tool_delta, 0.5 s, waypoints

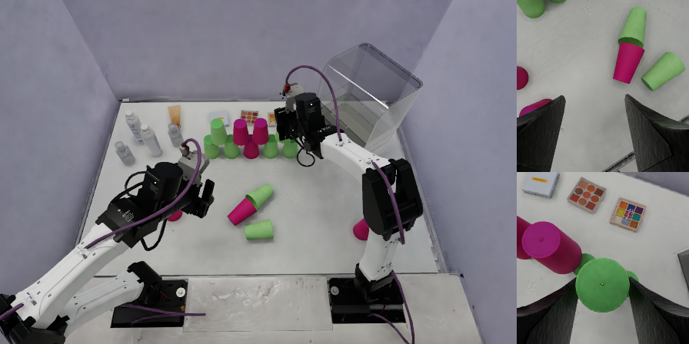R 88 771 654, -35 50 79, 91 0 41, 49. L -151 728 384, 42 57 70, 86 -1 -51, 64. Camera 946, 0 85 53, 100 0 0

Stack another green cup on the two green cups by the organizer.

R495499521500499500458 L500500500500500500501
